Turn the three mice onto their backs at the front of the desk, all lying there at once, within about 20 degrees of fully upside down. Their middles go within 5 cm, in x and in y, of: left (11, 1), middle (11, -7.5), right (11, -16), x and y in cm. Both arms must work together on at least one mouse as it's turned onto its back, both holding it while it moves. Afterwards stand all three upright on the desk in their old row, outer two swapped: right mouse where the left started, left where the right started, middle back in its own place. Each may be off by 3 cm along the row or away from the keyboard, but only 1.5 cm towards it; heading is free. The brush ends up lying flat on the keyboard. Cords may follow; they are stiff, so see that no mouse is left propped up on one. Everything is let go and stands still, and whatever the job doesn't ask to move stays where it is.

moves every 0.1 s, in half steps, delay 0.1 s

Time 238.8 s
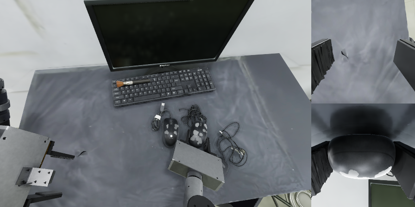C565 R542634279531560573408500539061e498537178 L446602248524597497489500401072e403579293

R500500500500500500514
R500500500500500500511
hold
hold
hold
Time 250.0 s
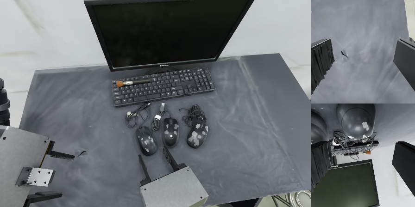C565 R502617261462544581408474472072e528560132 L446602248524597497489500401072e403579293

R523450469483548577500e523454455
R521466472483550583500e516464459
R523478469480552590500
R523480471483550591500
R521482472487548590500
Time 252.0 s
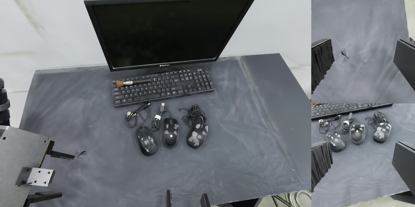C565 R520598237506562578600501492072e530513119 L446602248524597497489500401072e403579293

hold
hold
hold
hold
hold
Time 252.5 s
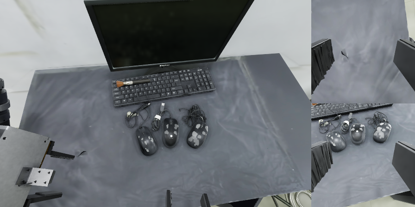C565 R520598237506562578600501492072e530513119 L446602248524597497489500401072e403579293

hold
hold
hold
hold
hold
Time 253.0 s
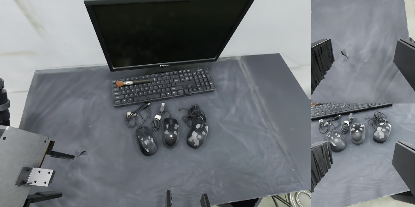C565 R520598237506562578600501492072e530513119 L446602248524597497489500401072e403579293

done
